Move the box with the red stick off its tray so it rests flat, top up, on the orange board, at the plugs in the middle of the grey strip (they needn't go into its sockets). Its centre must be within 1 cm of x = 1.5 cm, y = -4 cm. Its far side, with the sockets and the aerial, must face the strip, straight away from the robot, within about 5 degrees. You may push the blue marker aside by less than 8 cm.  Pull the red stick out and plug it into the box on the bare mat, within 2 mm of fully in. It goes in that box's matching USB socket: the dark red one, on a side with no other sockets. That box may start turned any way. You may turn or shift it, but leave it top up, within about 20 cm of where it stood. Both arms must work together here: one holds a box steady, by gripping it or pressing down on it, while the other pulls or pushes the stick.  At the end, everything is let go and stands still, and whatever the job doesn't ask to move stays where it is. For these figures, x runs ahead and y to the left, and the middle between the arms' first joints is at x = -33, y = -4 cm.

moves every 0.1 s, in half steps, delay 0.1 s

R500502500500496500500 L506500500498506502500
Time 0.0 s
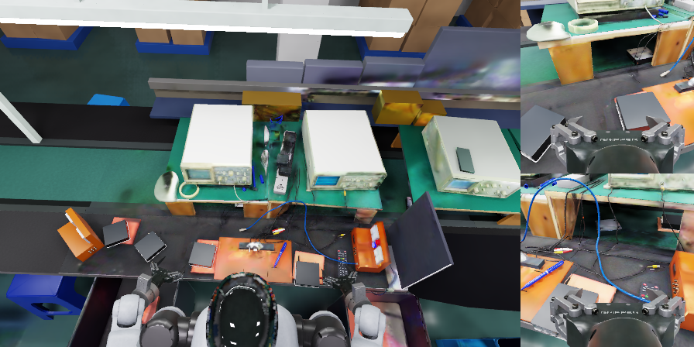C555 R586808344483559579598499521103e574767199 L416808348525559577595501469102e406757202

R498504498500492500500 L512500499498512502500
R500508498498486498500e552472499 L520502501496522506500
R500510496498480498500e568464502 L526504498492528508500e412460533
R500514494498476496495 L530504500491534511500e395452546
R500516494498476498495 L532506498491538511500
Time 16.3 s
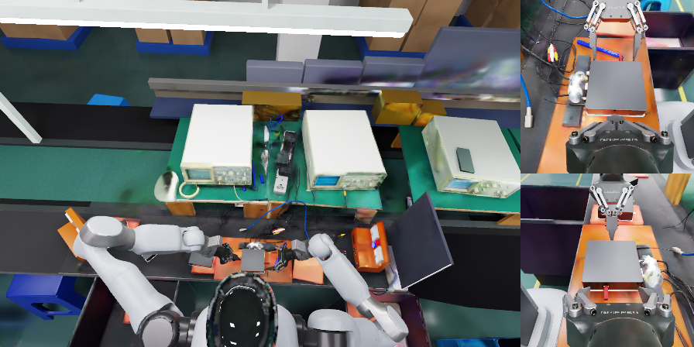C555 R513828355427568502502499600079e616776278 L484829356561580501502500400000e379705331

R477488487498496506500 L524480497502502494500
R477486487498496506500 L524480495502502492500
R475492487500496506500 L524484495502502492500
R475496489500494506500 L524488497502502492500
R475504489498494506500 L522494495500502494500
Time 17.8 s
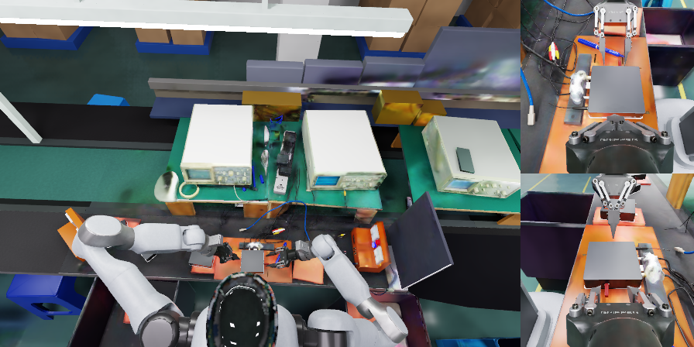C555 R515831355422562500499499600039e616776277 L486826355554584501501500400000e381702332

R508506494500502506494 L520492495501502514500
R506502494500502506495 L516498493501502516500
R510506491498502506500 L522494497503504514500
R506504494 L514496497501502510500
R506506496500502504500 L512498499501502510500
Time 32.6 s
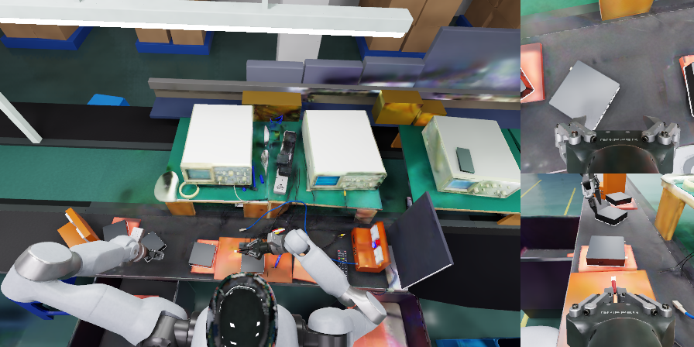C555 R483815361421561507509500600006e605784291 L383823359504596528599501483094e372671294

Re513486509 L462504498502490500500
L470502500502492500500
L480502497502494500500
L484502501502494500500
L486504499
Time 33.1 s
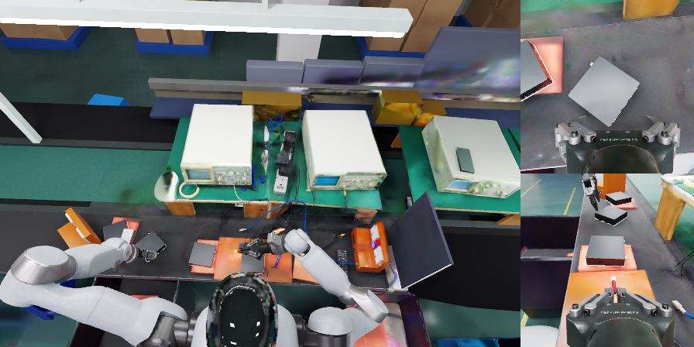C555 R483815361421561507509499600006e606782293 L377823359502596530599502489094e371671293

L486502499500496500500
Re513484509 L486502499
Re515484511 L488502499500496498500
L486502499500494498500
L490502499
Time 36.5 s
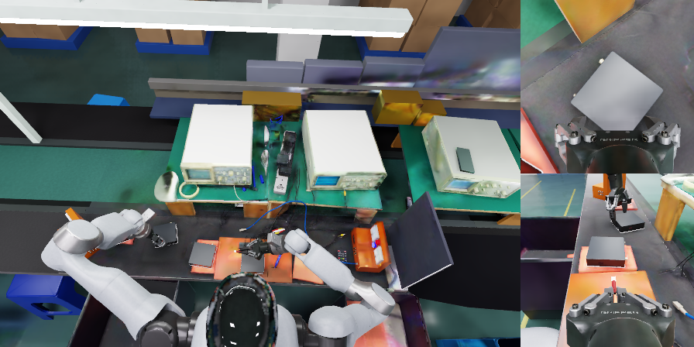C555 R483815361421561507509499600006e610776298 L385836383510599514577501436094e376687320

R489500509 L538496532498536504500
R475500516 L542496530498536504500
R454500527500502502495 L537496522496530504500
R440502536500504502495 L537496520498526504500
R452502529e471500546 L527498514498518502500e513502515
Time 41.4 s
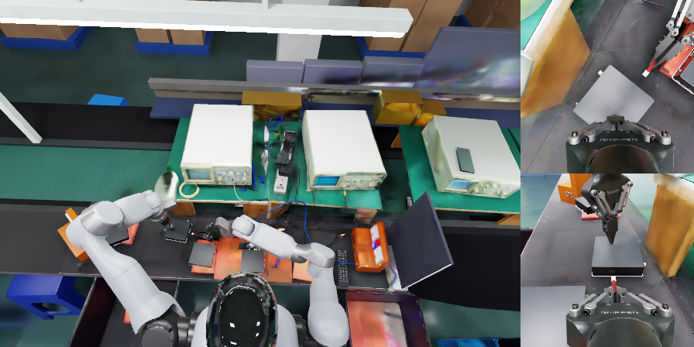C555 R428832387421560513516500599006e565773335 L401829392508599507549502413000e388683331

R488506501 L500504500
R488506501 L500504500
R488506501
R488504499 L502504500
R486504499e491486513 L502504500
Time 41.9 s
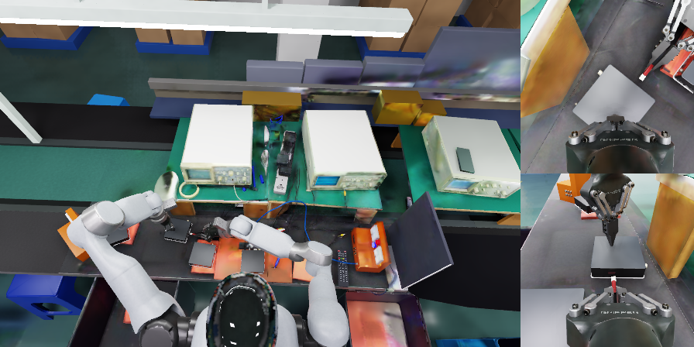C555 R426833388421560513516499599006e563772336 L401830392508599507549502413000e388683331

R488504499e491484513 L500504500
R500500500500500500495 L500500500
R500500500
L500498500
L500496498
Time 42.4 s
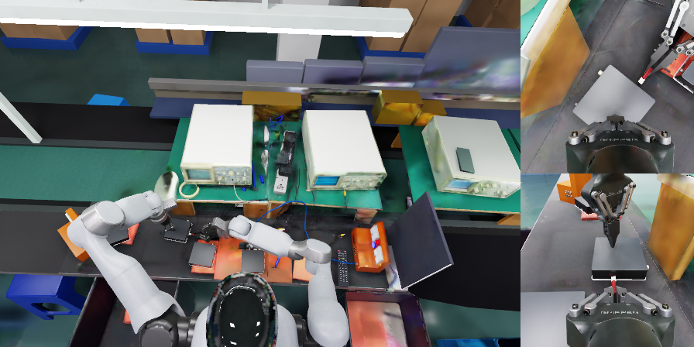C555 R425833387421560513516500599006e563771337 L401829392509599507549502413000e388683331

hold
L498500500
L496506500
L498504498
L498502498
L498502498
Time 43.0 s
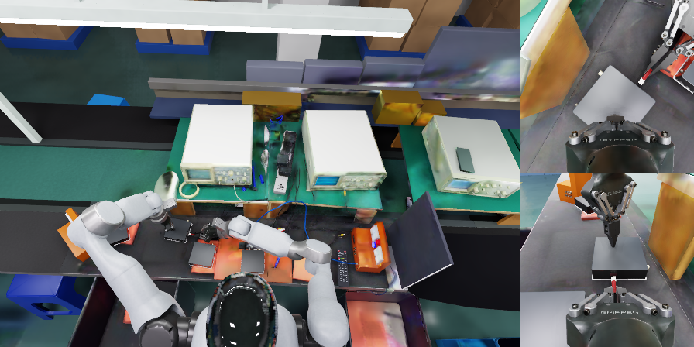C555 R424833387421560513516500599006e562771338 L401830392509599507549502413000e388683331

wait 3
L500504498
L500504498
L498506498
L498506498
L500506498
L500506498
L498504498
L498506498
L500506498
L500506498
L498504498
L498504498
R496500500502498498495 L500506498
R490500503 L500506498
R488500501 L500504498
R488498501 L498506498
R486498501 L498506498
R486498501 L500506498
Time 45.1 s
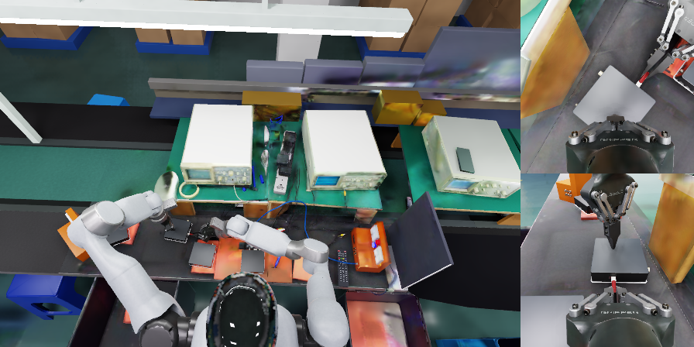C555 R422834388422561513516499599006e560770338 L401830392509599507549502413000e388683331

R486498501e491486511 L500504498
R488498501e491484513 L500504498
R490498501 L498506498
R488498501 L498506498
R500500500 L500506498
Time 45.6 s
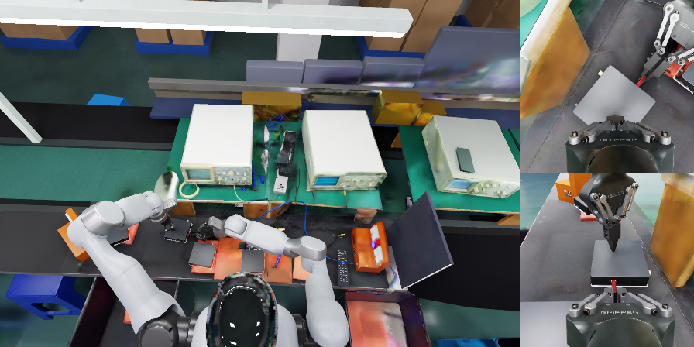C555 R421834388422561513516499599006e558768340 L401830392509599507549502413000e388683331

R500500500 L500504498
L500504498
L500506498
L500506498
R500500500498500500521 L500504496
R500500500498500498521 L500504496
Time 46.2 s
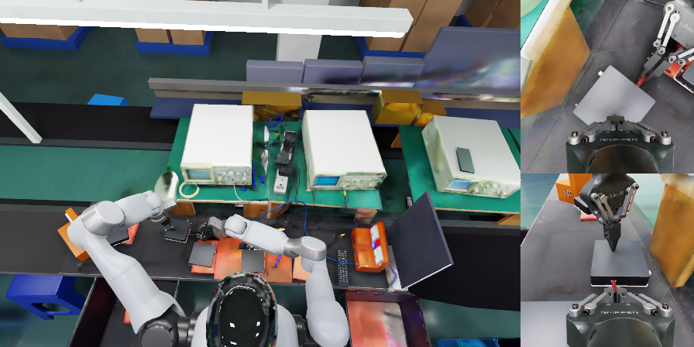C555 R420834388421561513515499599009e558769340 L401830392509599507549502413000e388683331

R502500500500500498518 L500504498
R500498500500500500506 L500504498
L500506498
L500506498
L500504496
L500504496
R506498500500500500509 L500498498
R512494499500500500509 L500492498
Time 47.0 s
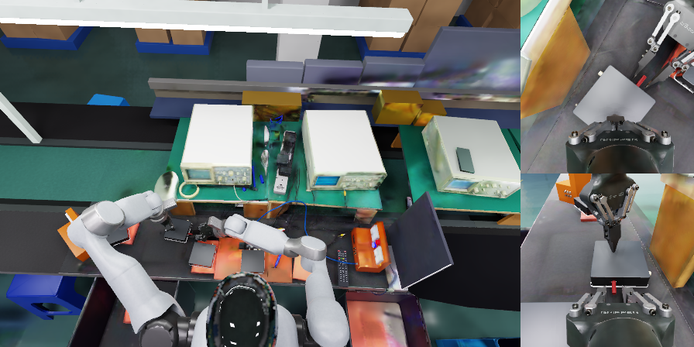C555 R421833388422561513516499599028e560768340 L401830392509599507549502413000e388682330

R526480494500500500518 L500474498500500500540
R536466494500500500513 L498456498500500500540
R542450493502500500513 L498444500500500500540
R544442493502500500507 L498442500500500500524
R534450492e547468509 L498454500500500500511
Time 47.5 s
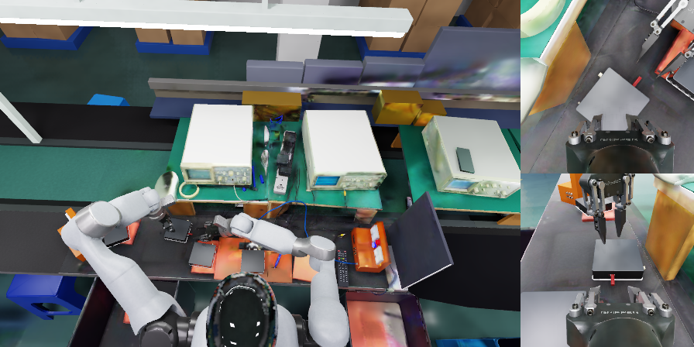C555 R430826387422562513516500599049e568766340 L401820392509599507549501413046e388678327

R524462495e535466512 L500466500
R512482495 L500482498
R504494498 L500492500
hold
hold
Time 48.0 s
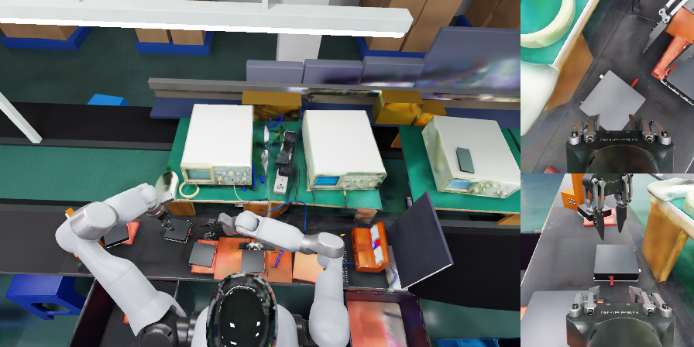C555 R433821386422561513516499599050e573762341 L401816391509599507549501413049e388675325

hold
hold
hold
hold
hold
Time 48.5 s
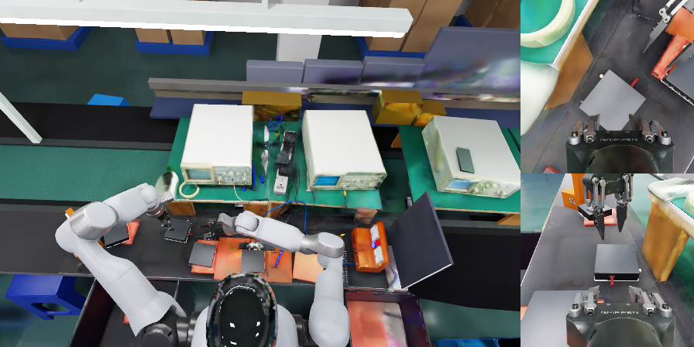C555 R433821386422561513516499599050e573761341 L401815391509599507549501413049e388675325

hold
hold
hold
hold
hold
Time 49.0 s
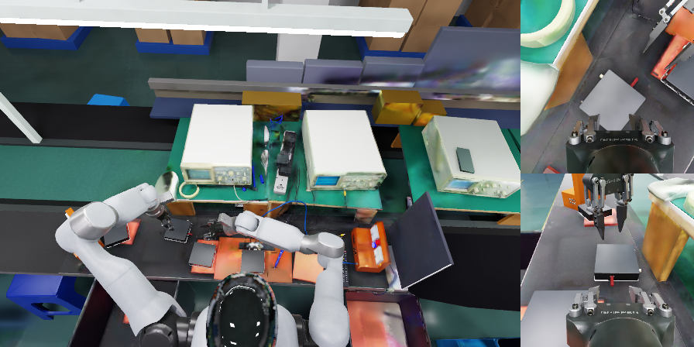C555 R433821386422561513516499599050e573761341 L401815391509599507549501413049e388675325

done
